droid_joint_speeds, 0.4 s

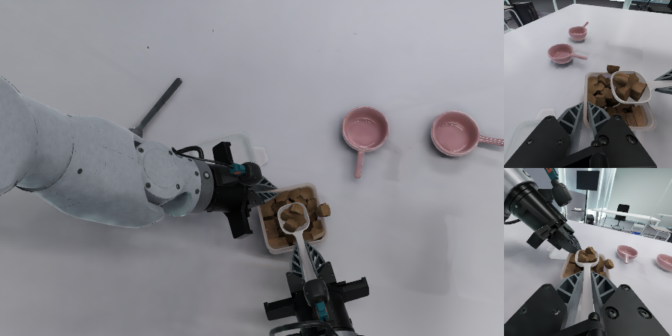R joints -59 -27 -15 -122 40 -17 -60, 311 -118 83, 89 26 -38, 32 -94 10, 9. L joints 170 88 -109 -92 -110 -25 -1, 399 -66 48, 24 -67 -70, -94 -34 0, 6. Camera 127 -64 978, 32 3 -95, 10 -99 0

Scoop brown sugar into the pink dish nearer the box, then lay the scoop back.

[0.23, 0.23, 0.10, 0.13, 0.44, -0.16, 0.67, 1.00, 0.01, 0.00, 0.01, 0.00, 0.03, -0.03, 0.01, 0.80]
